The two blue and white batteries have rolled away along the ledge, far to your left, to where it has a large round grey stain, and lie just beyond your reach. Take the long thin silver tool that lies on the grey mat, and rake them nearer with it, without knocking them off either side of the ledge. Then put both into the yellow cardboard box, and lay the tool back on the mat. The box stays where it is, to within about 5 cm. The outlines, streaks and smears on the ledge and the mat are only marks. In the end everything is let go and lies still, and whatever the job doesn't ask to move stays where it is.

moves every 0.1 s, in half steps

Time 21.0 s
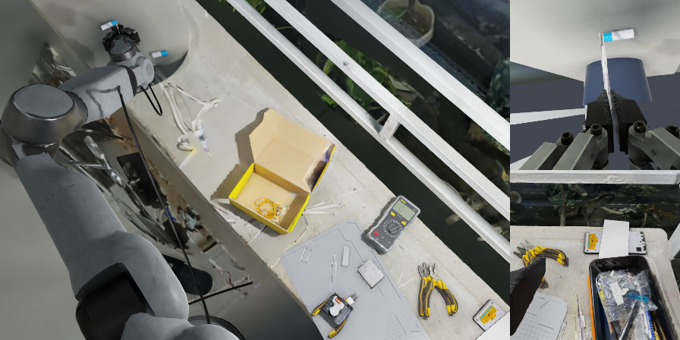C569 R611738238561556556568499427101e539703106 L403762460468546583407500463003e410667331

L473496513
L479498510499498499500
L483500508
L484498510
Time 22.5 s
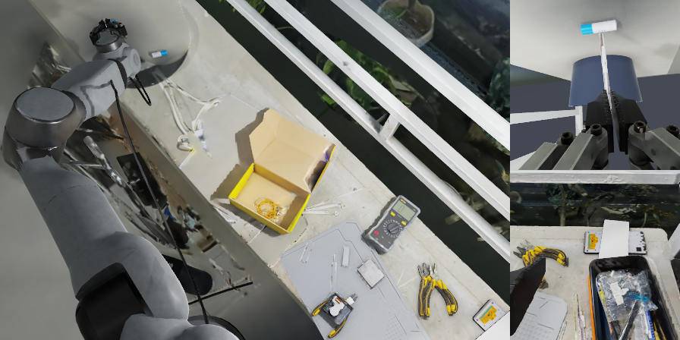C569 R611738238561556556568499427101e539703106 L395761465466546582407500462003e412672330

L493512538518498507500
L490522530516496504500
L490522521510496501500
L487516516506496503500
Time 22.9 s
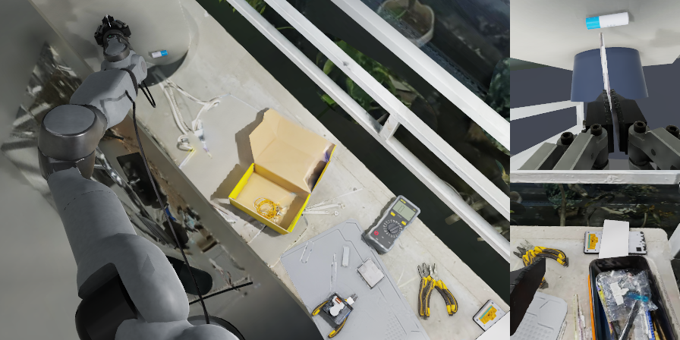C569 R611738238561556556568499427101e539703106 L394766471464537586408501461003e418685330

L490522507
L500514492
L504502479
L513500470
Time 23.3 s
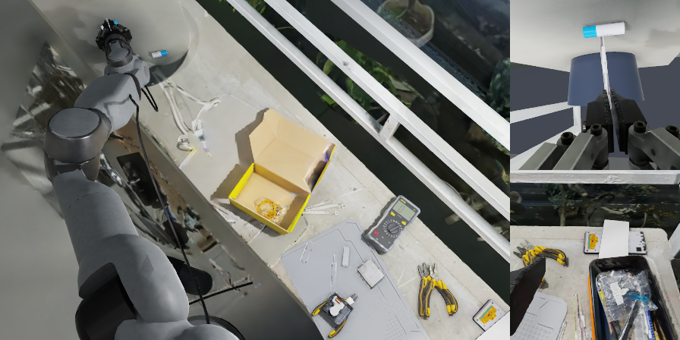C569 R611738238561556556568499427101e539703106 L395768468463536585408501460003e419686330

L519502468497502500500
L523506463494502497500
L523502463494502497500
L516502476
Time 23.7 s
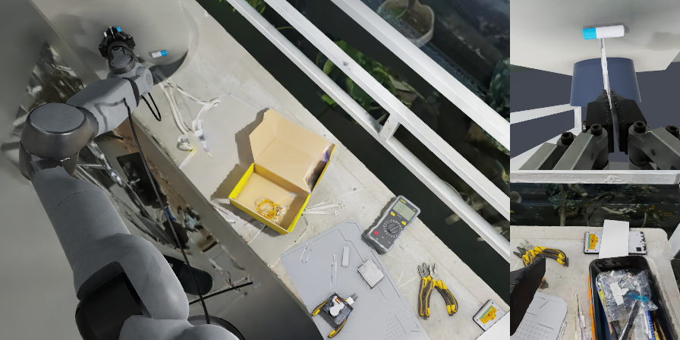C569 R611738238561556556568499427101e539703106 L398768462464539585408501460003e413679329

L513504479
L510502476497500500500
L513502476
L509500486
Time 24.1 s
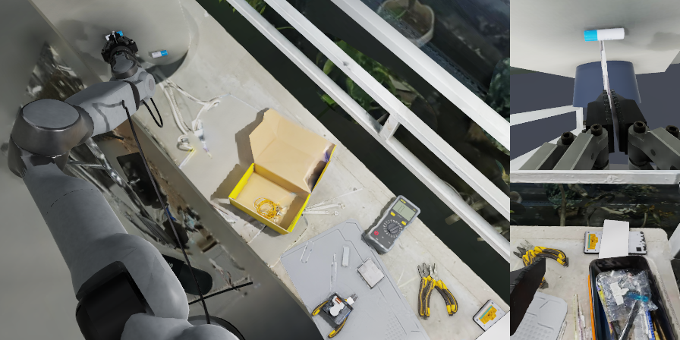C569 R611738238561556556568499427101e539703106 L400768458464540584408501460003e410675329

L506502489
L504500487497500500500
L506500486
L506500486
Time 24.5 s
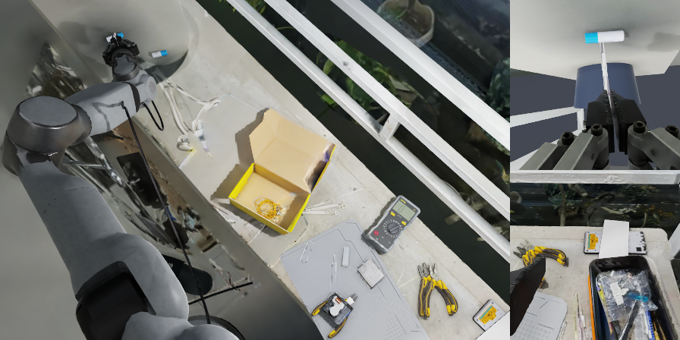C569 R611738238561556556568499427101e539703106 L401768455464541584408501460003e410673329

L506502486
L504502487
L501500493
hold
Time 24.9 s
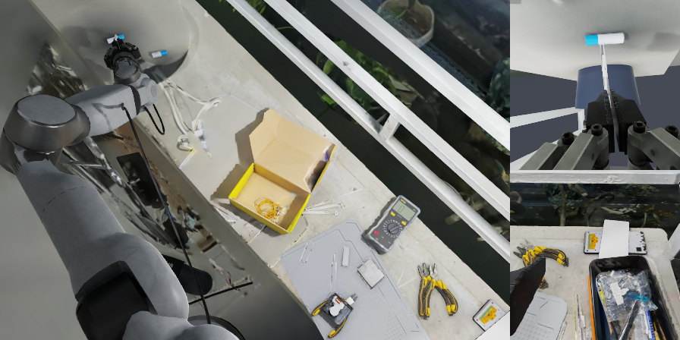C569 R611738238561556556568499427101e539703106 L402768453464541584408500461003e409671329

hold
hold
L496498507490498496500
L493496516483496491500
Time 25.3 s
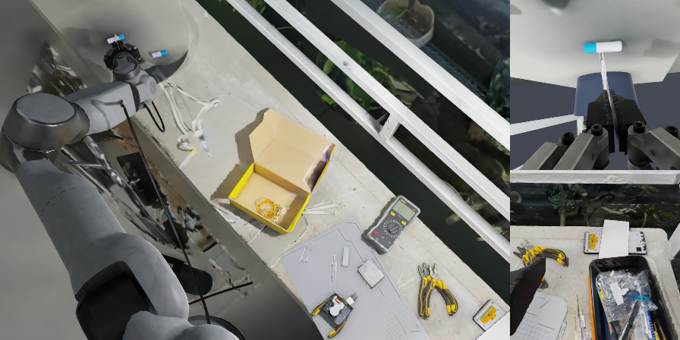C569 R611738238561556556568499427101e539703106 L402770453464547581409500460002e409670329

L490484527484494493500
L490484527484494493500
L490486524484492490500
L489486525484492490500
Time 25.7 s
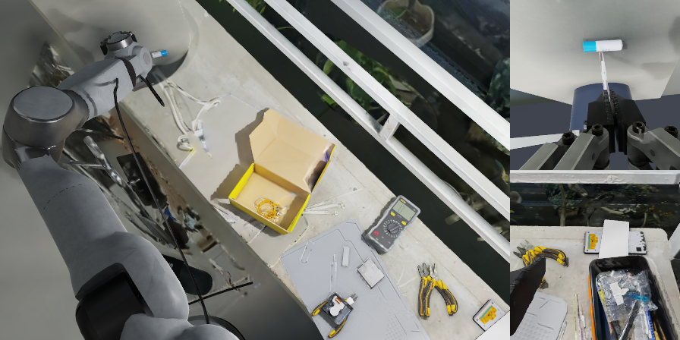C569 R611738238561556556568499427101e539703106 L401768457465559572410499456002e411669331

L497488506492496494500
L507494484
L514504466496500499500
L520504460493500499500
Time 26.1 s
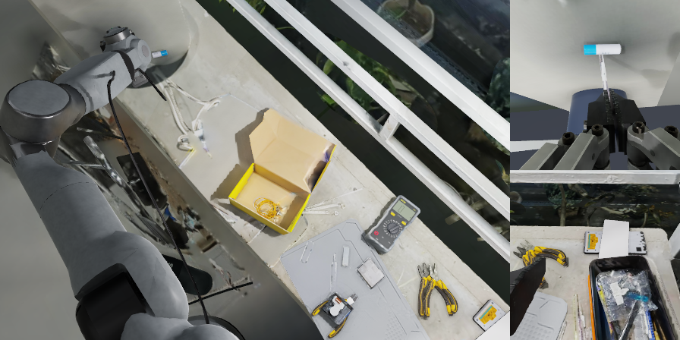C569 R611738238561556556568499427101e539703106 L402767454465563569411501454001e410664331

L519498462494502500500
L521502462494502497507
L519504459493502499500
L517504458493502499500
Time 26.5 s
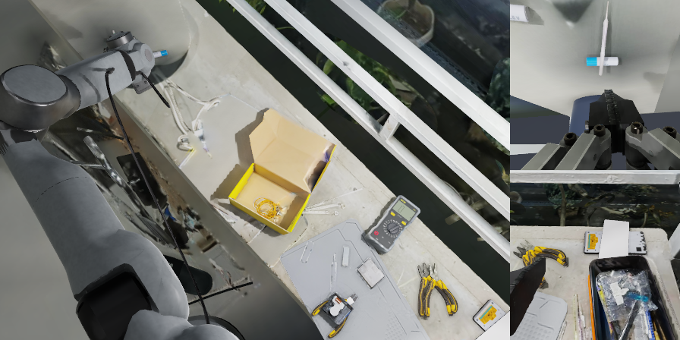C569 R611738238561556556568499427101e539703106 L406766446466566567412502453000e410655332

L500500500500500500500
L500500500500500500500
L501502493
L504496496
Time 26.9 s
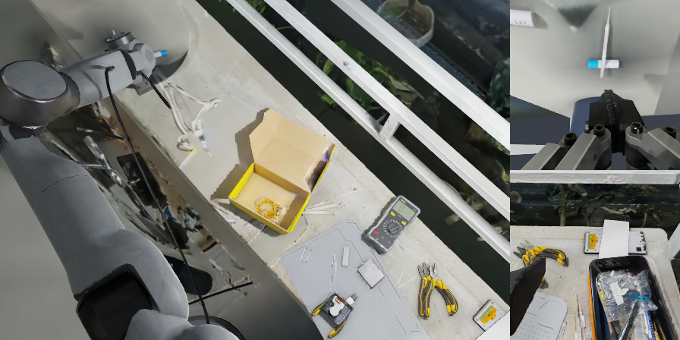C569 R611738238561556556568499427101e539703106 L407766446466567567412502453000e411653333

L499502499
hold
hold
hold
hold
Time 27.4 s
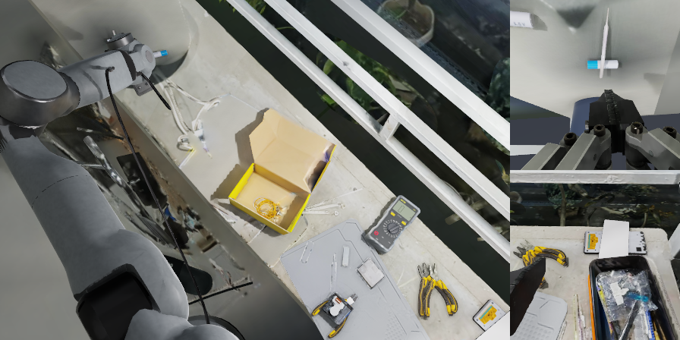C569 R611738238561556556568499427101e539703106 L406766445466567567412502453000e411652333

L500500500509482483536
L500500500519464465536
L500498500527448448526
L497498500531438438508
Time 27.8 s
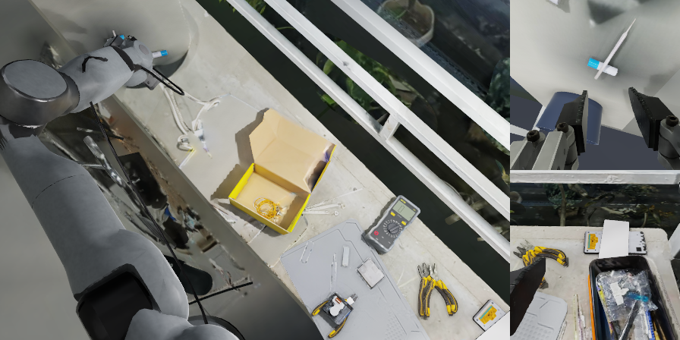C569 R611738238561556556568499427101e539703106 L407766446467567566437537431035e411652333

L496498501533436437500
L497498500533434437500
L496498499534434438500
L499498501536434437500
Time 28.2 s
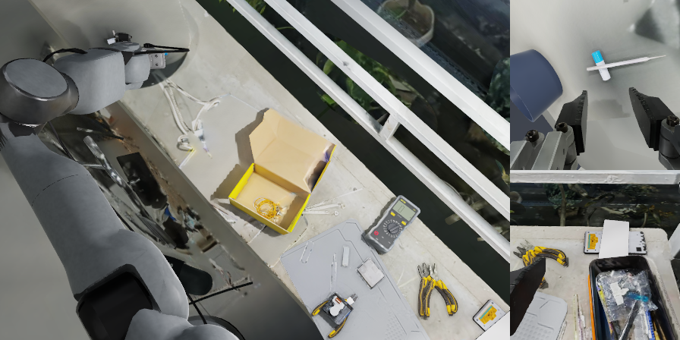C569 R611738238561556556568499427101e539703106 L406766446466567567503571430036e411651333

L497498500534434435500
L500498500533434434500
L500500500534434435500
L501496501534434435500
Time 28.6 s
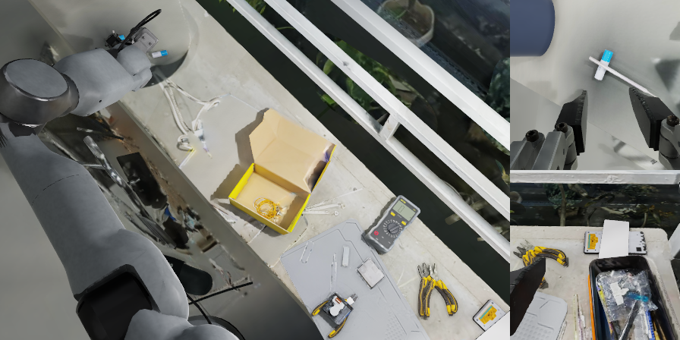C569 R611738238561556556568499427101e539703106 L406765446466566567568566468036e411651333

L500502497533434434500
L499500499534434435500
L501502499529446446500
L501502499520458458500
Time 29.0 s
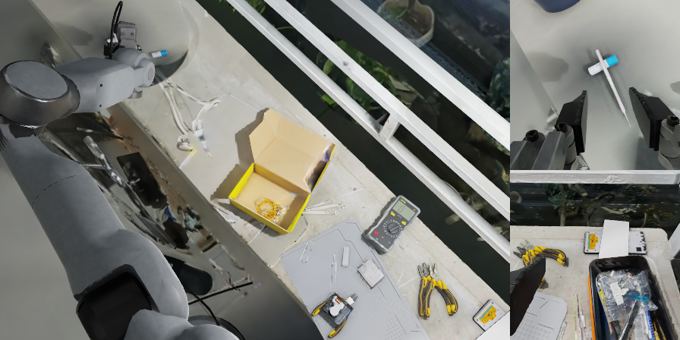C569 R611738238561556556568499427101e539703106 L405766446466567566594530518036e410653333

L499516504523474472500
L494528511527486485500
L496532499514494492500
L496524501513496493500
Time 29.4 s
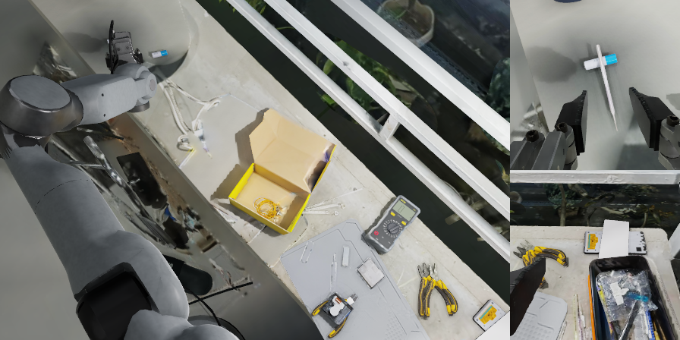C569 R611738238561556556568499427101e539703106 L405770447467560573594516530036e409661331

L494514511518494493500
L493528501514492492500e490556482
L497518503510496493500e490542484
L493508504509496494500
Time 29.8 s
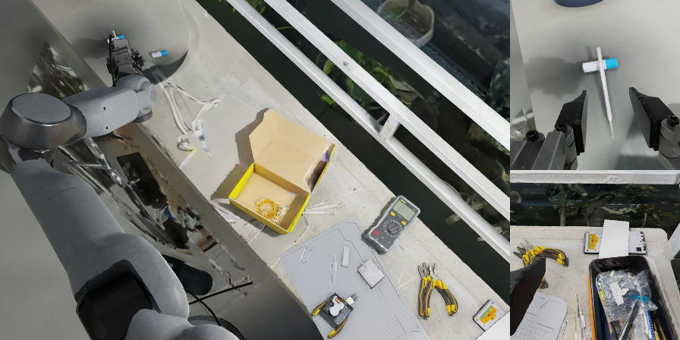C569 R611738238561556556568499427101e539703106 L404774448467555577593508535036e408670328

L494510506510496496500
L497514503511496494500
L499514504510496493500
L497512506510496496500
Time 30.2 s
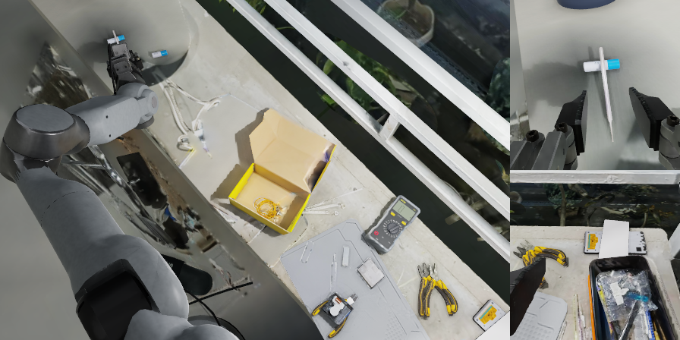C569 R611738238561556556568499427101e539703106 L403777448466550580593502538036e408675327

L499506504506498497500
hold
hold
L499496501
L499498501
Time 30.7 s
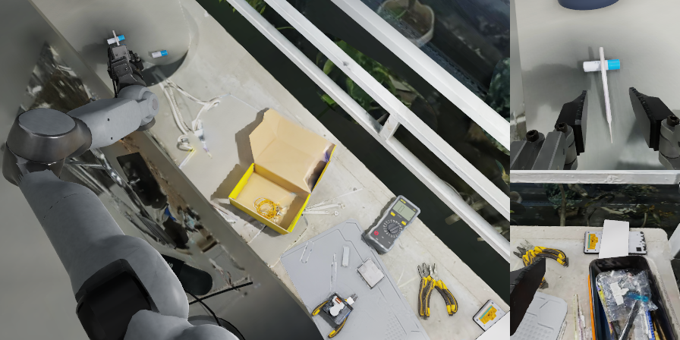C569 R611738238561556556568499427101e539703106 L403777449466549580592501538036e408678326

hold
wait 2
L499504504500500500495
L497510506500498500495
L497510506501498499494
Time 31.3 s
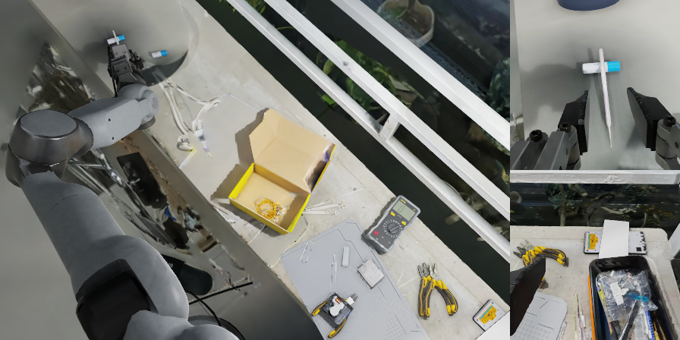C569 R611738238561556556568499427101e539703106 L403778450466549581592500539032e409679326

L497510503500500500494
L496512504500500500494
L497510506500498500494
L496512504500498500494
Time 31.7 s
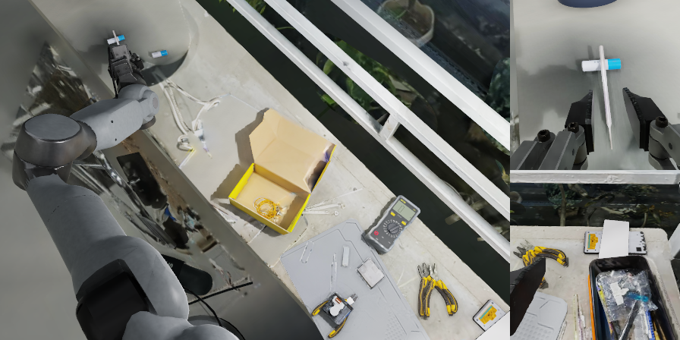C569 R611738238561556556568499427101e539703106 L402780451466549580592500539024e410682325

L496512504500500500495
L497512503
L496510504
L497512506
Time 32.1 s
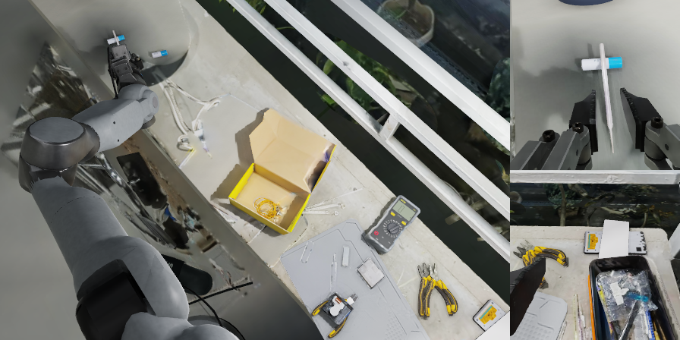C569 R611738238561556556568499427101e539703106 L401782452466549581592500539021e411685325

L497510503
L497512503500498500500
L496512507
L499512504
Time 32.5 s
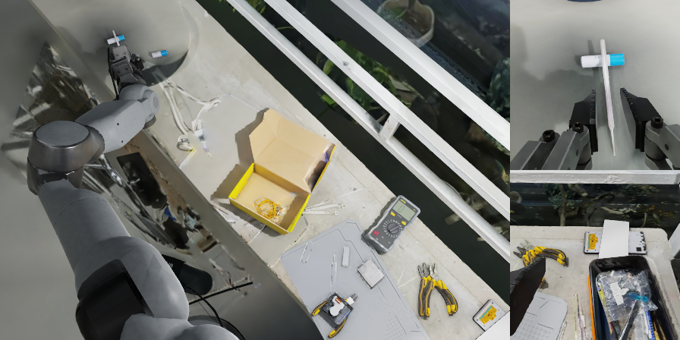C569 R611738238561556556568499427101e539703106 L401784453466549580592500540021e413688325

L496510504
L497512506
L497510503
L499508501
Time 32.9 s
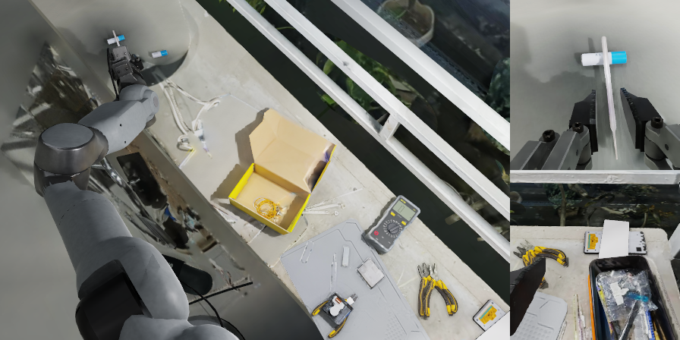C569 R611738238561556556568499427101e539703106 L400785454465549580592500540021e415690325

L500508500
L501510499
L501510499
L501510499
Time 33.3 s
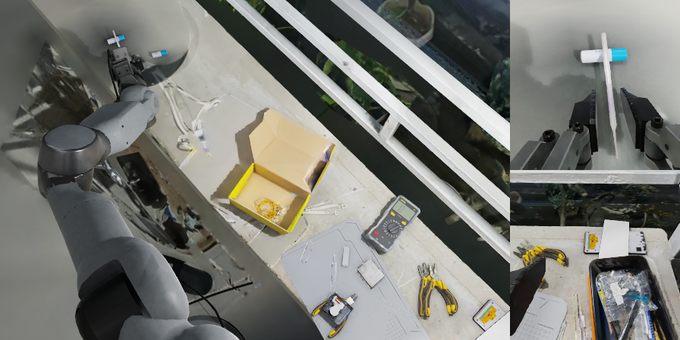C569 R611738238561556556568499427101e539703106 L400787454465549580592500540021e416692325

L501510499
L501510499
L501510499
L500512497
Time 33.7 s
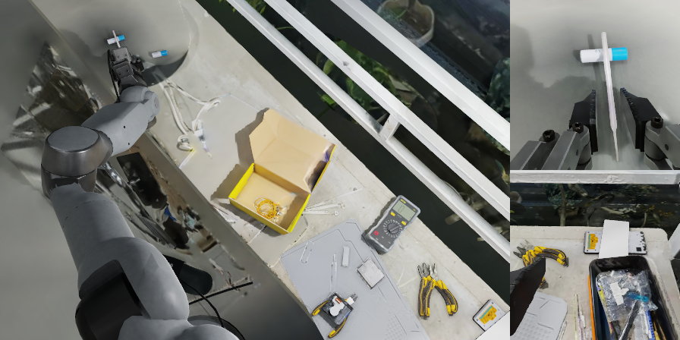C569 R611738238561556556568499427101e539703106 L400787455465548581592500540020e417693325

L500500500
L500500500
hold
hold
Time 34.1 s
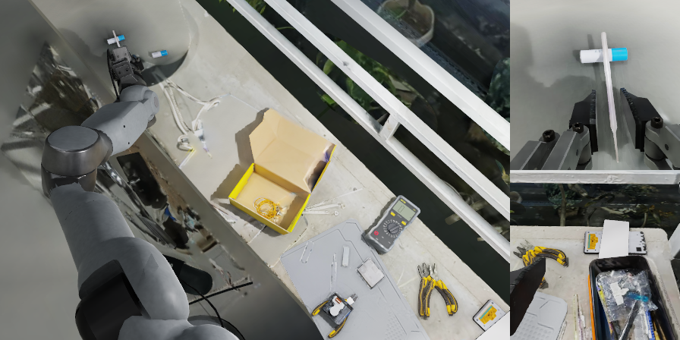C569 R611738238561556556568499427101e539703106 L400787455465549580592500540020e417693325

hold
L501502499
L503502500
L503502500501500501495
L503502500503500500495
L501502499500500500494
L499500499500500500494
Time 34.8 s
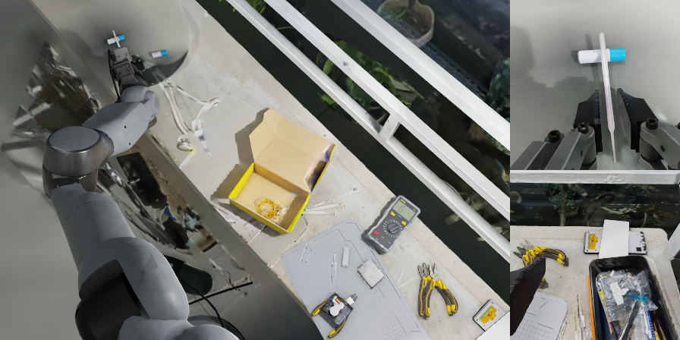C569 R611738238561556556568499427101e539703106 L400787455466548581592500539014e417693325

L500500500500500500495
L500500500500500500495
L500500500500500500495
L500500500500500500495
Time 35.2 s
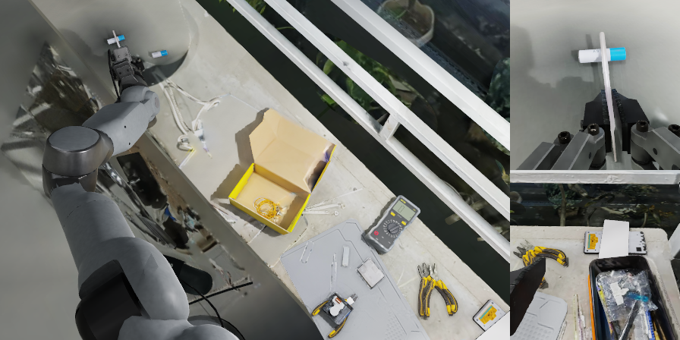C569 R611738238561556556568499427101e539703106 L400787455466548581592500539005e417693325

L500500500500500500495
hold
hold
hold
L500500500500500500507
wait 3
L500476500
L500454503
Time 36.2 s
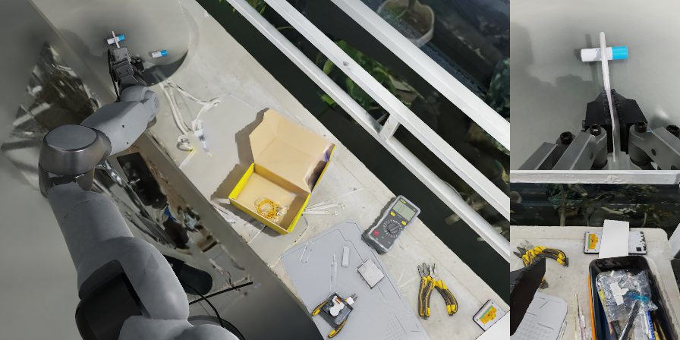C569 R611738238561556556568499427101e539703106 L400785454465549580592500540004e415690325

L500426511503506511500
L501412513504510521500
L503412511504512524500
L501416510503512523500
